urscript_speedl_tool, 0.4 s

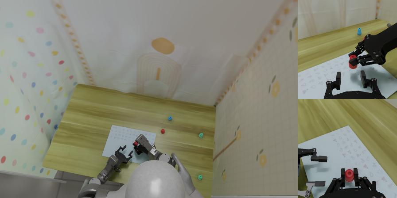R -51 1221 278, -65 57 51, 62 0 79, 18. L -101 1221 238, 60 26 76, 79 0 -62, 42. Camera 1300, 2 91 42, 100 -2 0

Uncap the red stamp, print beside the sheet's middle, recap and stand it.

speedl(in_tool([0.022, -0.002, 0.006, 0.05, 0.00, -0.03]), a=5) # right
rq_move(255) # right
speedl(in_tool([0.000, 0.004, 0.030, 0.00, 0.00, 0.00]), a=5) # left
rq_move(102) # left
